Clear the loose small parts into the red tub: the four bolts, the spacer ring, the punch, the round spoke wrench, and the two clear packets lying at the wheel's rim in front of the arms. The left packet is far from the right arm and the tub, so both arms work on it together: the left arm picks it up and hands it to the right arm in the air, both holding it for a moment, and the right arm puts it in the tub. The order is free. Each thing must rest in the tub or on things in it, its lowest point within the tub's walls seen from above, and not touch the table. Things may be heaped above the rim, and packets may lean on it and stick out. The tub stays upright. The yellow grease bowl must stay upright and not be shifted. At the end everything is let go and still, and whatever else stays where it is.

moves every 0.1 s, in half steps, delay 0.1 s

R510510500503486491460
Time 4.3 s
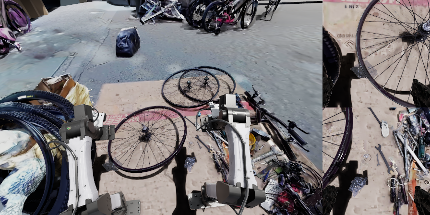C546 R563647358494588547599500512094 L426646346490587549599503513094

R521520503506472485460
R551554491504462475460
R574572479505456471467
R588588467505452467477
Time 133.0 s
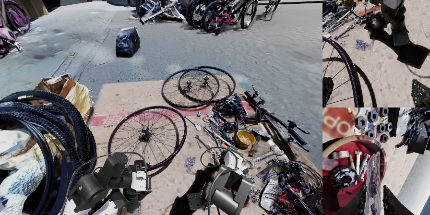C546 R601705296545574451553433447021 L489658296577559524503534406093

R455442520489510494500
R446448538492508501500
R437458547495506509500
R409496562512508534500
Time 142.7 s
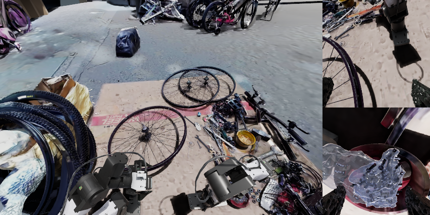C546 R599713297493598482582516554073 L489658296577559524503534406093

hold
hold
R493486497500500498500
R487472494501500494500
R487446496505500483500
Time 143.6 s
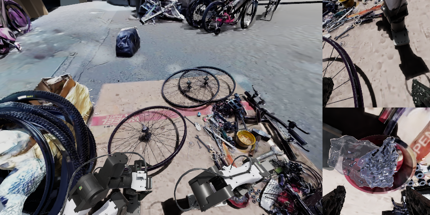C546 R598703296509599488584499555073 L489658296577559524503534406093

R513444504507500479500
R511464502502500489500
R511476502501500494500
R511482502
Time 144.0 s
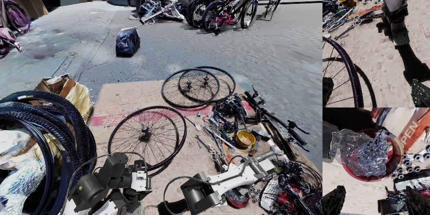C546 R598696297518598492583489555073 L489658296577559524503534406093

R511484504
R513484504
R513484504
R511486502
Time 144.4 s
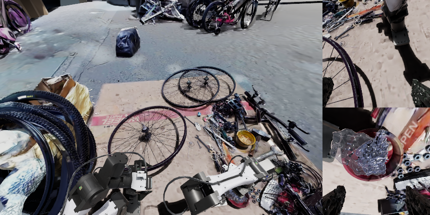C546 R598696297518598492583489555073 L489658296577559524503534406093

R506490501
R504496499
hold
hold
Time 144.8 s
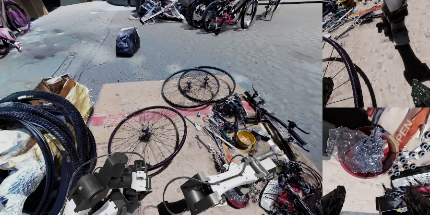C546 R599694297520598493583487555073 L489658296577559524503534406093

hold
hold
hold
hold
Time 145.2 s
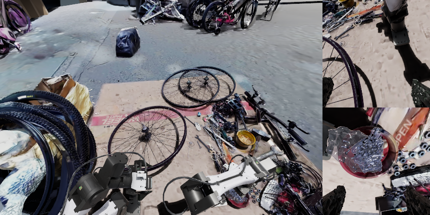C546 R599694297520598493583487555073 L489658296577559524503534406093

hold
hold
hold
hold
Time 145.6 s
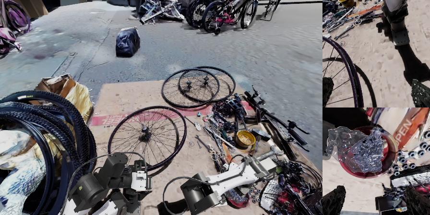C546 R599694297520598493583487555073 L489658296577559524503534406093

hold
hold
hold
hold
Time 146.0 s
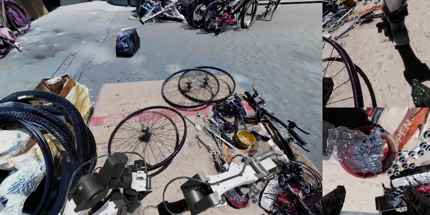C546 R600694297520598493583487555073 L489658296577559524503534406093

done
